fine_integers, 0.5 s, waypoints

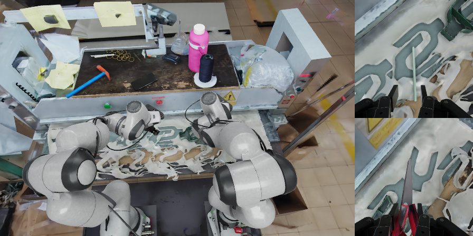R 483 -251 263, 22 -25 -94, -79 -61 -2, 33. L 468 122 209, 15 -14 -98, -65 -76 0, 40. Camera -133 4 1296, 53 -3 -84, -7 -100 -1
48335,-25052,26265,26679,-13147,4759,3297,46814,12231,20901,28616,-10608,2917,3972

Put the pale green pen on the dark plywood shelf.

50053,-11197,39995,27850,-10665,4837,1,46966,11489,11802,29117,-9884,2643,3997
